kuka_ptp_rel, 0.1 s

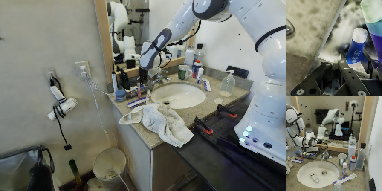R joints 1 50 8 -96 -6 160 -15, 724 116 17, 24 9 -97, -41 91 -2, 32. Camera -99 616 512, 72 -46 -52, -55 -84 -1

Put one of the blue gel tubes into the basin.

PTP_REL {A1 -0.06, A2 0.02, A3 0.05, A4 0.02, A5 -0.08, A6 -0.01, A7 0.05}
GRIP(0.0)
